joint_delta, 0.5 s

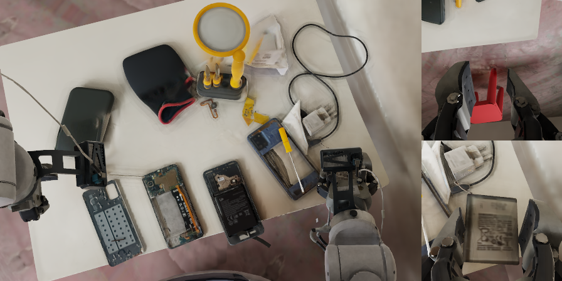R joints -119 -70 83 -141 -95 17 59, 376 -255 61, 83 -13 -54, -4 -98 18, 62. L joints -34 -22 24 -121 -15 -37 -88, 320 268 223, 0 0 -100, -100 -9 0, 35. Camera 171 10 1084, 25 -1 -97, -6 -100 0

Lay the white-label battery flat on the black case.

R684477344566514400569483 L500500501500500500500501
